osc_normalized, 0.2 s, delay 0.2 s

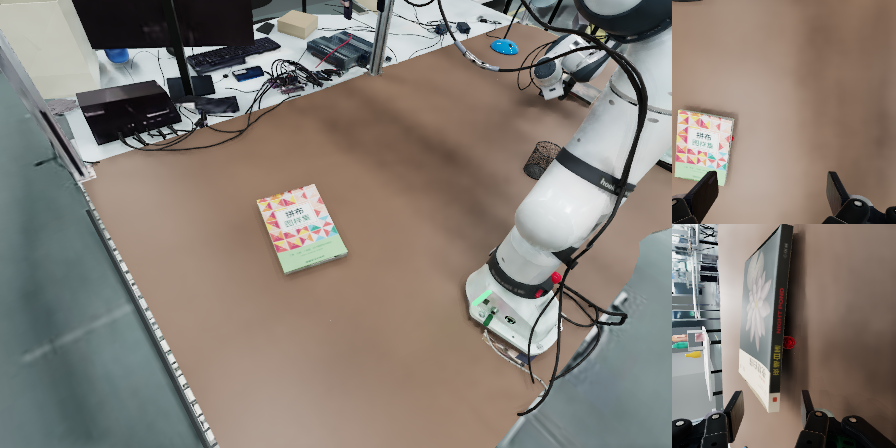R 450 -534 59, 12 -88 -46, -7 45 -89, 50. L 567 528 463, -2 -4 -100, -7 -100 4, 88. Camera -56 1151 773, 46 -46 -76, -63 -77 8

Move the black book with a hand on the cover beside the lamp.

[-0.004, -0.024, -0.012, 0.000, 0.000, 0.000, -0.14, 0.000, 0.000, 0.000, 0.000, 0.000, 0.000, -1.00]
